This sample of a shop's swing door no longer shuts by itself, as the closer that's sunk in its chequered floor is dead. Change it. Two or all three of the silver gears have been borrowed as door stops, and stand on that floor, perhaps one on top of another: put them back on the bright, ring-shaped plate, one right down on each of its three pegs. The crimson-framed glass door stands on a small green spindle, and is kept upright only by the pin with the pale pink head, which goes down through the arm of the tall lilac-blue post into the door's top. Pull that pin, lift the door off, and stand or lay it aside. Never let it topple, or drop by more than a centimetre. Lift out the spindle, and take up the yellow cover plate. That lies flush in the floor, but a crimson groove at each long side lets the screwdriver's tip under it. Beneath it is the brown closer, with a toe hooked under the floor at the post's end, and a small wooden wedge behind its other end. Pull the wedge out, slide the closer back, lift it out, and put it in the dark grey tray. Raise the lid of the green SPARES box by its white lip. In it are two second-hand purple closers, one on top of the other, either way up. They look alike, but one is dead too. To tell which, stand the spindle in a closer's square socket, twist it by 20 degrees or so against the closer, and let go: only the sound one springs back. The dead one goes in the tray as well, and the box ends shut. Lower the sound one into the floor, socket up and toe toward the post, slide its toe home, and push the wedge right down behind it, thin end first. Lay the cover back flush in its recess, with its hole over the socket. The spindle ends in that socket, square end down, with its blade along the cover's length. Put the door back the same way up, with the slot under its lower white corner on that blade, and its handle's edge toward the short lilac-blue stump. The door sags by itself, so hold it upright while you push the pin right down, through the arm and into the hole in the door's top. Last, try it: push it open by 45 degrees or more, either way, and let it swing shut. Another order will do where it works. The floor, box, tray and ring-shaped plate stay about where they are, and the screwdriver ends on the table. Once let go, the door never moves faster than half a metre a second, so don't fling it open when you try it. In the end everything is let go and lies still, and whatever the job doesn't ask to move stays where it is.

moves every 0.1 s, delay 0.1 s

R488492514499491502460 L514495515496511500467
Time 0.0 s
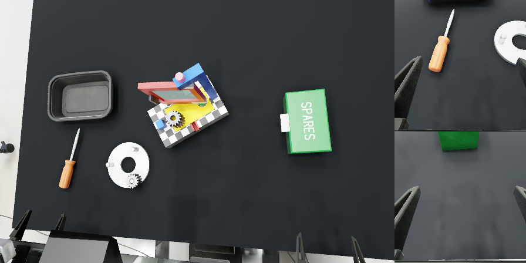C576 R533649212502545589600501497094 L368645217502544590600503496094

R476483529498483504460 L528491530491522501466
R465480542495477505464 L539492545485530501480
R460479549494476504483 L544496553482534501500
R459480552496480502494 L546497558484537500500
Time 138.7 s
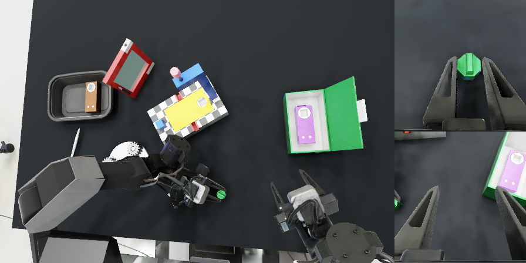C576 R514639242466557575591500542055 L477676227579550463458500409023

L500499500500500500478
L500499501500500500478
L500499500500500500478
L501490500
L502480499
L498473514501494500490
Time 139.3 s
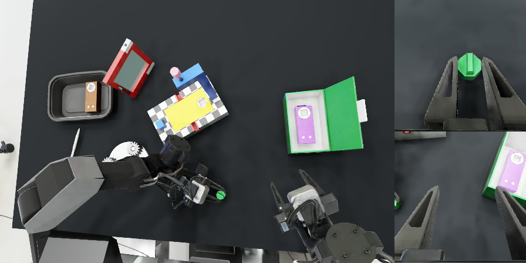C576 R514639242466557575591500542055 L477676227578550463458498409023

L496469527501489499490
L488474547502480499490
L482480562503473500490
L478483567503471500490
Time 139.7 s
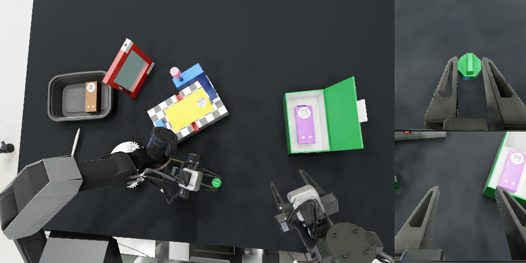C576 R514639242466557575591500542055 L474667239583552479477497403023

L478483567502471499490
L479485564502471499490
L479486561503472499490
L482490553503475498490
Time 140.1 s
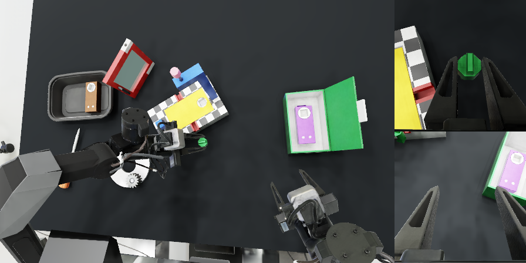C576 R514639242466557575591500542055 L466663265584552515519498402023

L484495548503478498490
L493501539502484498490
L500506533501489499490
L506511521500495500490
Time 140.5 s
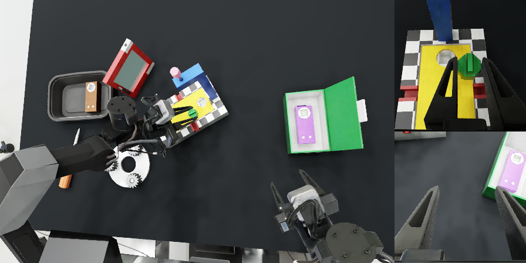C576 R514639242466557575591500542055 L461661283577550539545500411023

L508510514
L507508510
L505507509
L503504506
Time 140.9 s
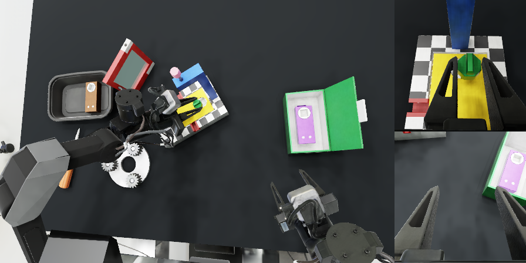C576 R514639242466557575591500542055 L463663288576550542548501412023

L502502502
hold
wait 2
L501501503
L502503504
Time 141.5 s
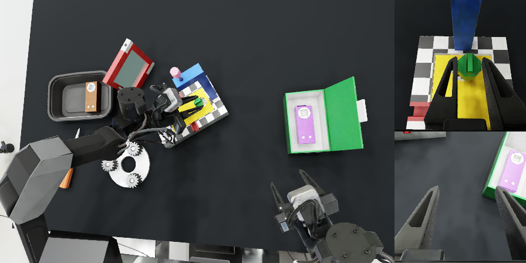C576 R514639242466557575591500542055 L464664289576550542548500412023

L501504503
L500503501
hold
hold
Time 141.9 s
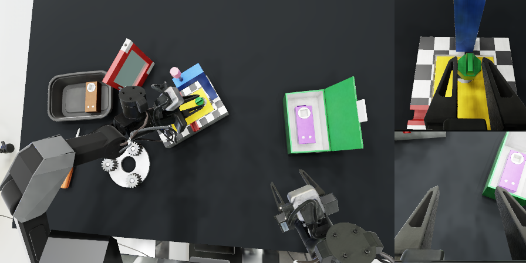C576 R514639242466557575591500542055 L464665290576550542548500412023

hold
L500501501
L500503502
L499505501
L499507500
L499506499
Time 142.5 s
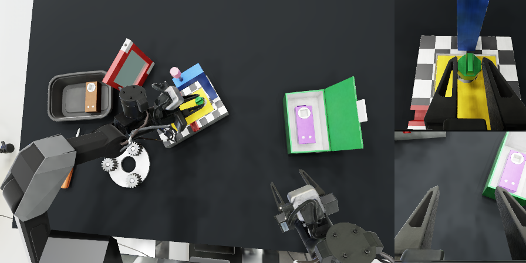C576 R514639242466557575591500542055 L464666291576550542548500412023

L499506499
L499505499
L499506499
L500508500
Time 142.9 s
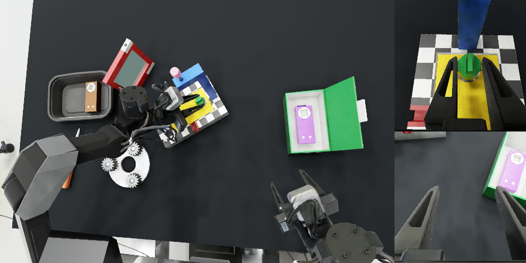C576 R514639242466557575591500542055 L464667291576549542548500412023

L501511500
L501510500
L500508499
L499505499
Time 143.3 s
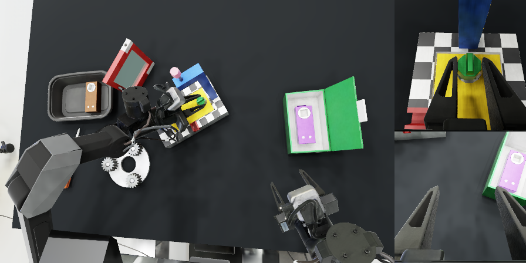C576 R514639242466557575591500542055 L464669291576549542548500412023

L500502499
hold
L500502499
hold
R500500500500500500490 L500501499499500500516
R500500500500500500490 L500501499499500500516
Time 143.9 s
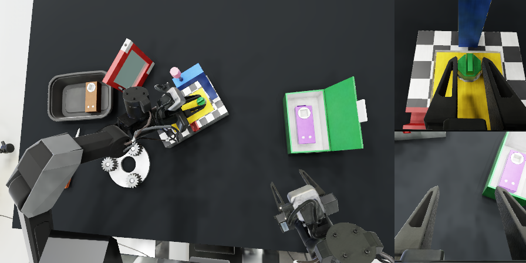C576 R514639242466557575591500542053 L464669291576549542548500412024

R500500500500500500494 L500501500500500500513
hold
hold
hold
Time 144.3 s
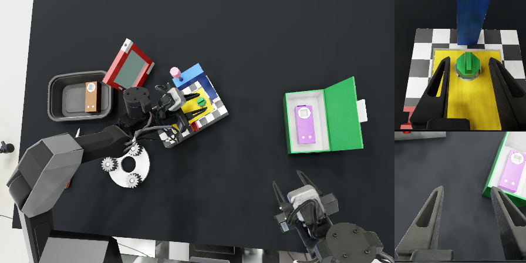C576 R514639242466557575591500542046 L464670291576550542548500412037

hold
R505506514491504497500 L500489500
R511513527482509495500 L500479500
R516520543475513493500 L500477501
R519526549470515492500 L501477502
R519528551470515493500 L479479489499497501500
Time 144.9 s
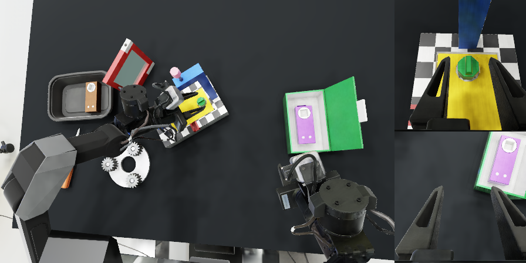C576 R518643252479576561596503529046 L464666291576550542548500412037

R519528549472514493500 L458479476496495503500
R518526543477512494500 L443473467495493502500
R515524540481511495500 L437468468497491501500
R511525527487507496500 L435469466498491501500
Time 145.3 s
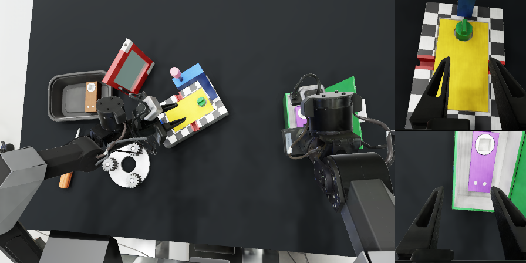C576 R525651270494594534599502510046 L449661281571557542554495416037

R508526518494503498500 L435470465498490500500
R507522506496502499500 L435471464499488500500
R506514505 L435471464500487500500
R505510504 L436472463502487500500
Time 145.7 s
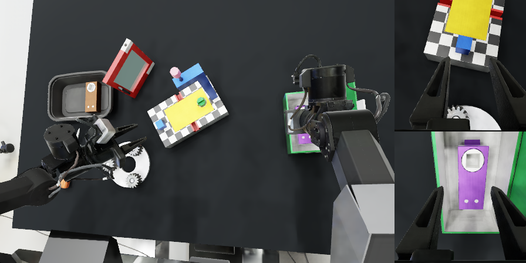C576 R528660276498597526600500505046 L424653267563560548565492425037

R504510503 L436472462503486500500
R503508501 L438475463504484500500
R501504500 L439475465505483500500
L449479470506483502500
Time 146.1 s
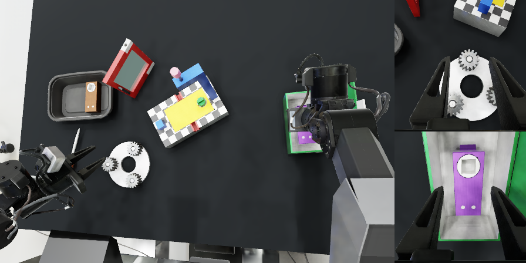C576 R529662277499596526600500504046 L400646253553560560578493438037

L456481475507483504500
L471486481505488503500
L479490487504490502500
L490494493503495501500
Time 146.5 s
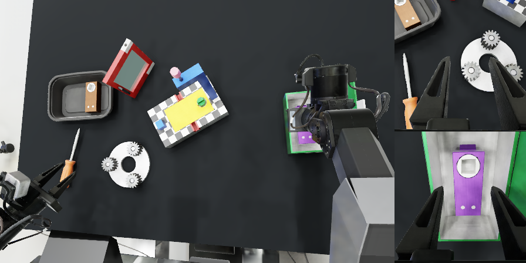C576 R529662277499596526600500504046 L384640244537558573589499455037

L496498497
hold
hold
hold
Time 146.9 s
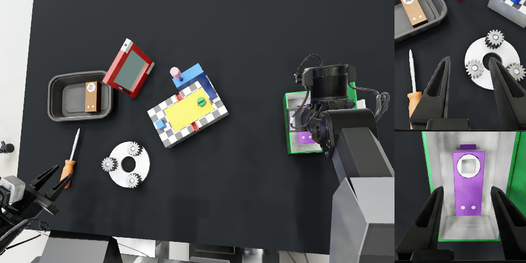C576 R529662277499597526600500504046 L383639244536557574590500456037

R502507503500499500500
R504514506500498500500
R504520504
R502522500
R500522499
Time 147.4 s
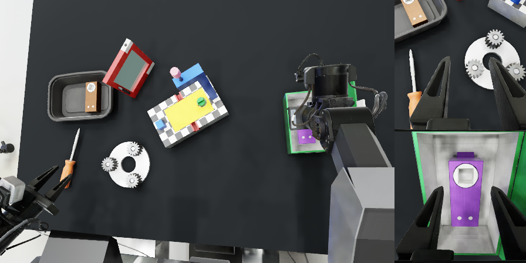C576 R530667279498596527600500506046 L383639243536557574590500456037

R500522499
R500518499
R500515498
R500507499
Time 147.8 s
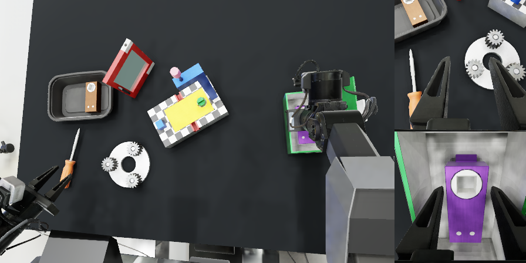C576 R530674279498596526600500506046 L383639243536557574590500457037

R500503499
hold
hold
R500500500500500500460 L500500500500500500525
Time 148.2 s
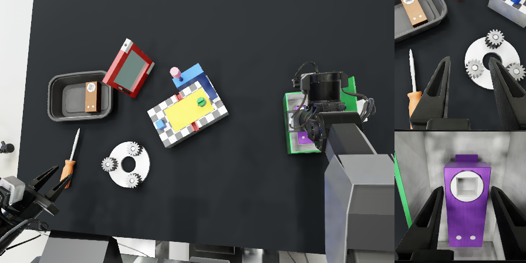C576 R530675279498597526600500506046 L383639243536557574590500457037

R500500500500500500460 L500500500500500500525
R501500500500500500461 L500500500500500500513
R501500500500500500461
R500500500500500500461
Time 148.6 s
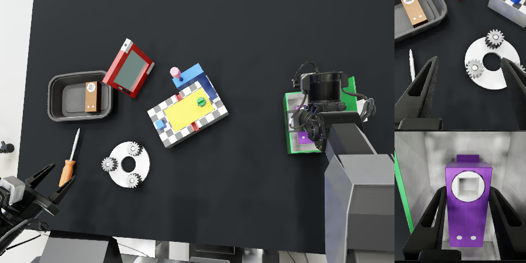C576 R530675279498597526600501506040 L383639243536557574590500457061

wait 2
R500484500 L511499501495500490500
R500467500 L522499501491499480500
R500454501 L533498503488500473500
R500443507504500500490 L538499504485500470500
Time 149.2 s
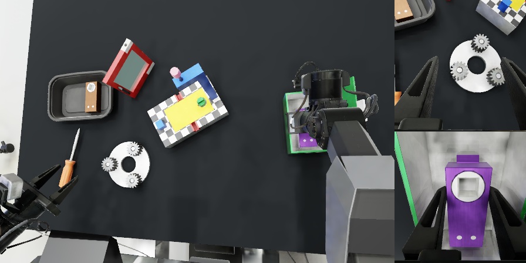C576 R530669277498598521600501506040 L390639243547555570588473462061

R484451502506504508490 L541500503483501470500
R468462496508508517490 L541500503482501470500
R449474486508510526490 L542500503480501471500
R439479482508512532490 L542501503479501472500
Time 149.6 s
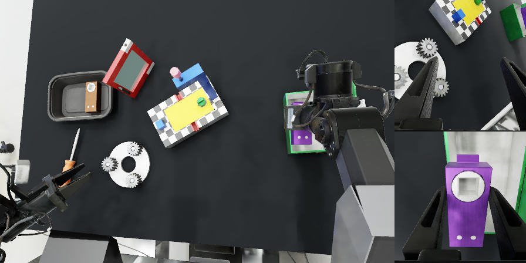C576 R523656277485595528599516497040 L403637245565546560570434474061

R433479478506511534490 L543501502478501473500
R433478477505509534490 L542502501477501473500
R432475478504507536490 L541503500478502475500
R432475477502507537490 L539504500479502478500
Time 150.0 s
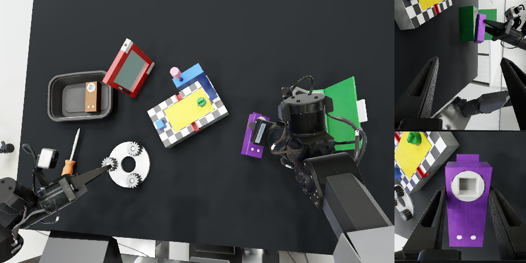C576 R498651269451578539578559481040 L419634246581532549537407500061

R433476476501505537490 L535504500480502481500
R433477474500503537490 L531504500482502483500
R437478476499502535490 L529505502487502488500
R439480477498501534490 L529506503490502492500
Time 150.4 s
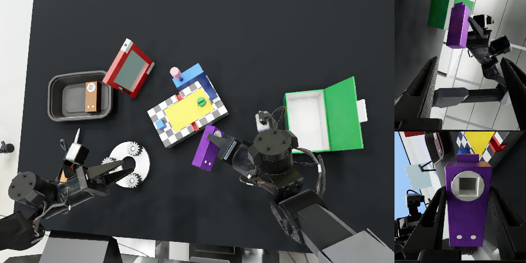C576 R472644261424545546537589473040 L431633247588520542510404526061

R449484480497500528490 L523506504494502496500
R457488481496499522490 L518505505
R470490487497499516490 L513504505
R478490491499499512490 L512503504
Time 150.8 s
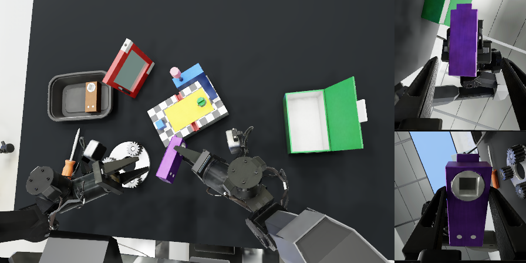C576 R455639255414520547504595468040 L438635248590518539505405532061

R488491495500500507490 L508502502
R494492498501500504490 L504502501
R498491500501500503490 L502501501
R498490500501500503490
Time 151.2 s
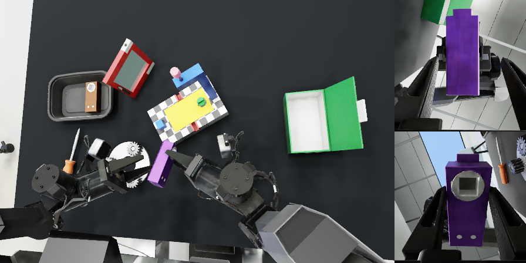C576 R451639253413515546499594466040 L440636249590518539505406532061

R498490500501500503490
R498490500502500503490
R499491501
R500493501
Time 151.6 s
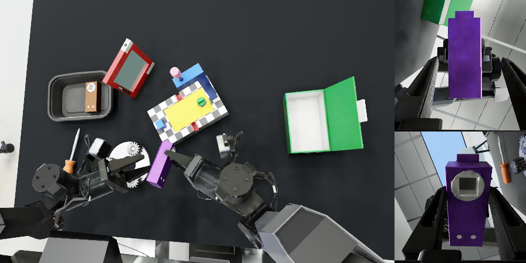C576 R450638253412514546497594467040 L441636249590519539505406532061

R500496500
R500498500
R499499500
hold
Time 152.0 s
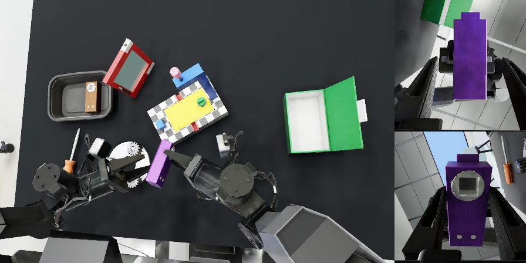C576 R450637253412512547496595468040 L441636249590518539505406532061

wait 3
L507500502
L513500504
L517502505
L517504505
L514505504
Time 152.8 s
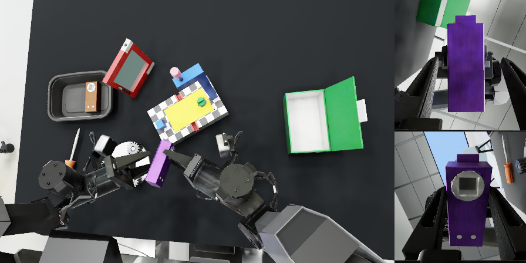C576 R450637253412512547496595468040 L445635251590517540504405532061

L511504503
L506503501
L502502500
L500502499
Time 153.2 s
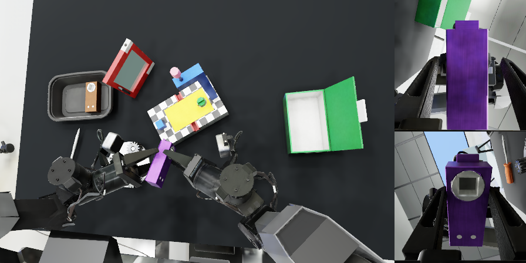C576 R450637253412512547496595468040 L449636253590517539504405532061

hold
hold
L500501500500500500460
L500501500500500500460
L500501500500500500460
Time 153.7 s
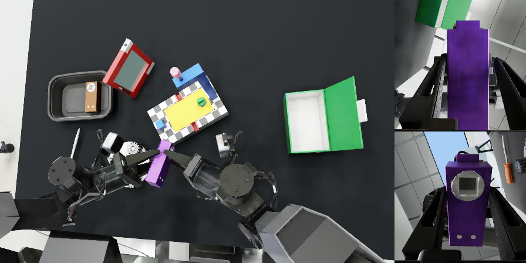C576 R450637253412512547496595468040 L449636252590518539505405532044

L500500500500500500461
L500500500500500500461
L500500500500500500461
hold
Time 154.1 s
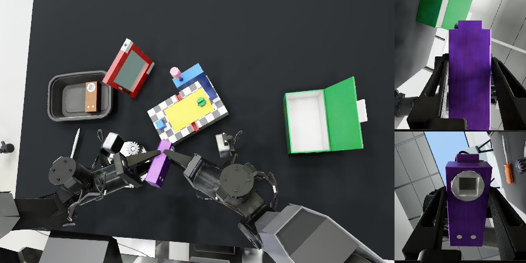C576 R450637253412512547496595468040 L449636252590518539505405532040

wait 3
R500500500499500500525
R500500500499500500525
R501500500500500499521
R501503499 L500497500
R500504499 L500496501
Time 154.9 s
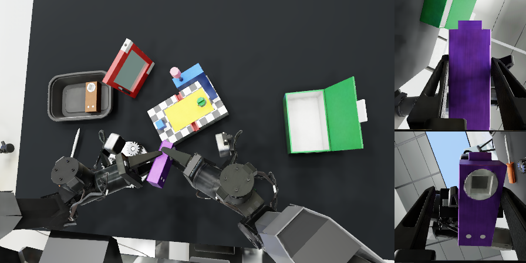C576 R450636254412511547495595468063 L449638252590520539506406534040

R500503499 L500496501
R500503499 L500496501
R512501493 L493495498
R523499487 L487494495
R537498486505500494500 L475496499503498503490
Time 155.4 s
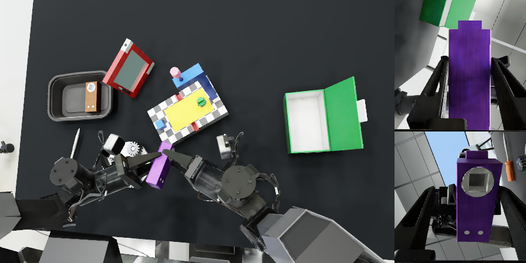C576 R452636251412512546496594467063 L448638251590519538506406534040

R545498488511501488500 L466498506505497507490
R548499492518502479500 L452505520509495517490
R548500495523501473500 L443510532512493525490
R547499497523501471500 L439509540512492528490
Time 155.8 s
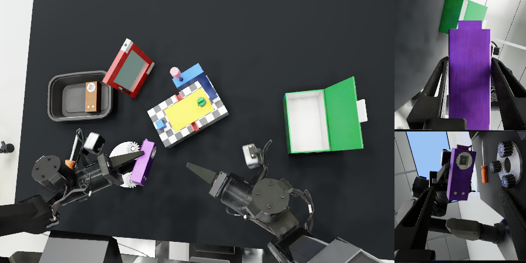C576 R468637246415523547519597486063 L434641254585532542523406525040

R547499499523502470500 L439507541511493528490
R546498498522501470500 L439509541510494529490
R546498499522500470500 L439511540509495530490
R546498498521499468500 L438512539507495530490
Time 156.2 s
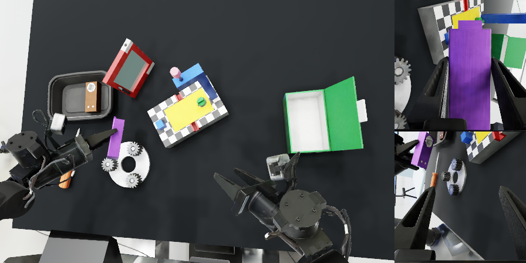C576 R485639244428542556559579517063 L411646269563555554559420512040

R546499498520500467500 L439514539506496530490
R544497498519499469500 L439517538504498530490
R542498498517499469500 L439518537502499530490
R537499499513500473500 L441517535501499529490
